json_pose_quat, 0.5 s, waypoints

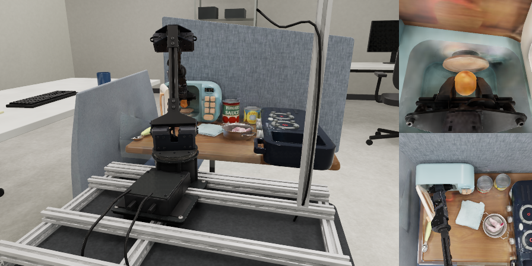R 496 165 72, 76 20 -62, -25 97 0, 28. Camera -559 -235 293, 91 29 -30, 30 -95 -1
{"arm": {"position": [0.496, 0.165, 0.072], "rotation": [0.435, -0.116, 0.891, 0.055], "gripper": 0.028}}

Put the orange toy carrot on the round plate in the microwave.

{"arm": {"position": [0.504, 0.168, 0.063], "rotation": [0.432, -0.116, 0.893, 0.053], "gripper": 0.000}}
